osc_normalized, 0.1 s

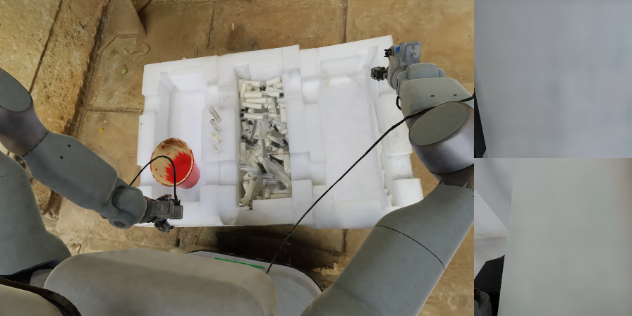R 728 -395 186, 60 9 -79, 14 -99 -1, 55. L 153 256 186, -1 2 -100, -99 -15 1, 77. Camera 163 -175 1110, 22 24 -95, 14 -97 -21

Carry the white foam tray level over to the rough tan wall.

[-0.016, 0.085, 0.002, 0.000, 0.000, -0.019, 0.70, 0.003, 0.103, 0.000, -0.001, 0.000, -0.007, 0.28]
